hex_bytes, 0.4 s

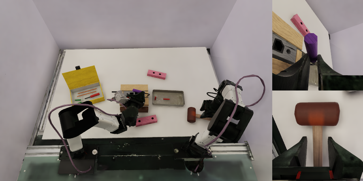R 382 877 380, -2 100 -9, 20 9 98, 45. L 22 794 463, 12 5 99, 50 -87 -2, 16. Camera 944, 0 85 52, 100 0 0

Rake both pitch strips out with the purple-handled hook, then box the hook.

8008008008008008008107F67CF8268157B37F4FFF
